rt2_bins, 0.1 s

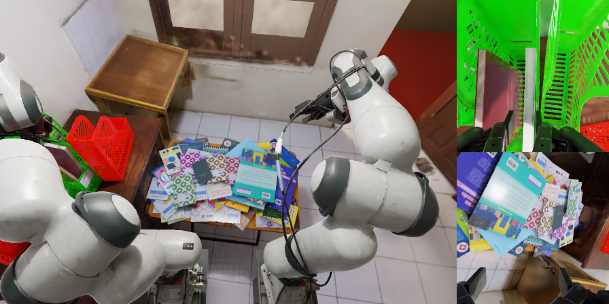R 494 -255 403, 3 62 -79, -30 76 58, 89. L 309 640 458, 1 25 -97, 98 -19 -4, 30. Camera -151 20 1129, 56 0 -83, 1 -100 1

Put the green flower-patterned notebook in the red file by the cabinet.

0 128 128 128 128 128 128 0 122 122 137 131 130 123 169
